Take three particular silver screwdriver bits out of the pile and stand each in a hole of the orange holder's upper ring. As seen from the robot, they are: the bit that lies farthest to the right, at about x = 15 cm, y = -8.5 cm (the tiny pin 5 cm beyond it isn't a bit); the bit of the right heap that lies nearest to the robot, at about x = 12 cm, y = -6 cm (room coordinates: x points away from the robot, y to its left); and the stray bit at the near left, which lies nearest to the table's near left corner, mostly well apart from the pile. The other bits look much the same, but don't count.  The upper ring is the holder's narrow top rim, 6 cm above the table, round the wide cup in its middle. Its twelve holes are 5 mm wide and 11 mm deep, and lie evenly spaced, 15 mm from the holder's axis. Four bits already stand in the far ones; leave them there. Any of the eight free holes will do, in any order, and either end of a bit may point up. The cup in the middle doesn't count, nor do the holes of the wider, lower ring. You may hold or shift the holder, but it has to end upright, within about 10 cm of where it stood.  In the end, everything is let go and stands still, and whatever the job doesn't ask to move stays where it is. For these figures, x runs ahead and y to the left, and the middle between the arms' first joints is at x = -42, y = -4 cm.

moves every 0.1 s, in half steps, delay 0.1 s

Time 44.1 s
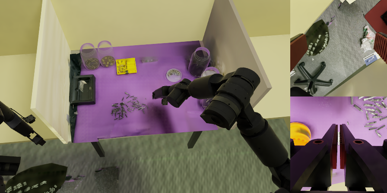C560 R515766405474589537404481480003e558620326 L381740339503600502578499437087e349715304

R580468531504488472500e509482491
R566472524502490478500e507486493
R549478518501494484500e504490494
R527486510501498492500e502494496
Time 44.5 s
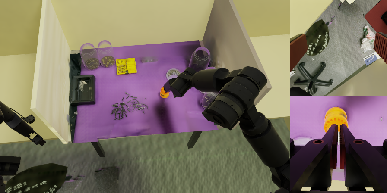C560 R530760410487592537404498472003e559617324 L381740339503600502578499437087e349715304

R510494503e502498498
hold
hold
hold
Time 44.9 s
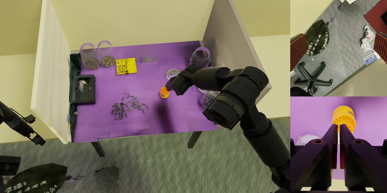C560 R531760410488592537404499471003e559617324 L381740339503600502578499437087e349715304

hold
R498510506e494510503
R495528512e491524513
R497532512e495526518
R502518504e497514510
R500506502
